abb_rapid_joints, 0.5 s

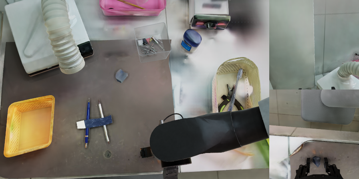R joints 93 37 -129 -130 -22 3 59, 205 -120 12, 0 1 -100, -10 100 1, 33. L joints 4 13 -32 -125 -2 50 -46, 464 340 239, 93 -24 -29, -25 -97 0, 71. Camera 156 -12 856, 26 -7 -96, -5 -100 6
T_ROB_R: MoveAbsJ [93.1,36.8,-129.1,-129.7,-22.4,2.6,59.4], vmax, fine, tool0;
T_ROB_R: g_MoveTo 32.8;
T_ROB_L: MoveAbsJ [4.3,13.3,-32.0,-124.6,-1.8,49.9,-46.0], vmax, fine, tool0;
T_ROB_L: g_MoveTo 70.6;

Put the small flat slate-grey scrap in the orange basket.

T_ROB_R: MoveAbsJ [93.6,37.1,-129.0,-129.9,-21.8,2.4,59.7], vmax, fine, tool0;
T_ROB_R: g_MoveTo 0.0;
